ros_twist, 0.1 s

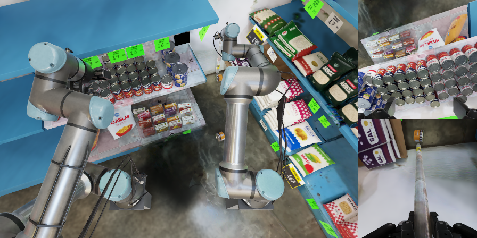R 982 -236 582, 68 -1 -73, -14 98 -14, 28. L 367 375 932, 47 1 -88, -3 100 0, 88. Camera -148 40 1589, 45 1 -89, 0 -100 -2

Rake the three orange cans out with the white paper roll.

right_twist: {linear: {x: -0.022, y: -0.010, z: -0.029}, angular: {x: 0.00, y: 0.02, z: 0.00}}
right_gripper: {position: 0.000}
left_twist: {linear: {x: 0.000, y: 0.000, z: 0.000}, angular: {x: 0.00, y: 0.00, z: 0.00}}
left_gripper: {position: 0.088}
